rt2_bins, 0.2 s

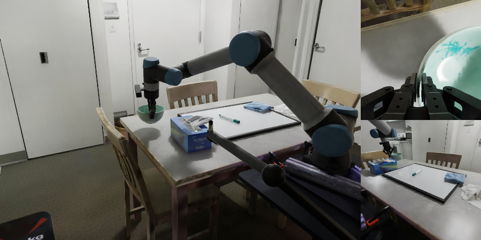R 672 484 105, 18 -5 -98, 95 -26 19, 6. Camera -557 976 596, 82 -44 -37, -47 -88 0

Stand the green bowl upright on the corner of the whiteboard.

0 135 106 130 128 128 122 254
